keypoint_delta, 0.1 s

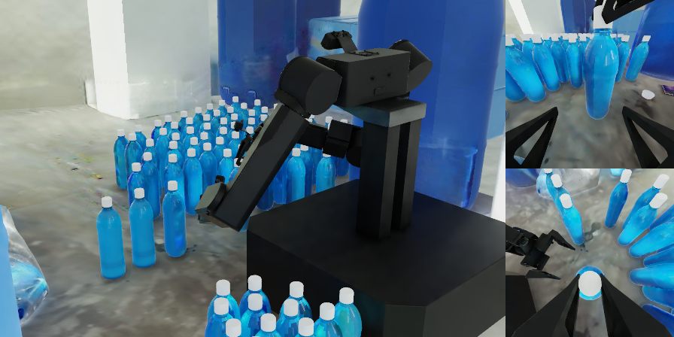R -49 652 1861, -70 70 -15, -19 2 98, 29. L -89 768 1769, 21 20 96, 98 -1 -21, 99. Camera 954, 0 34 94, 100 0 0

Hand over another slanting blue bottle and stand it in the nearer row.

R490483496490494523499492465 L496496507510502494503499502
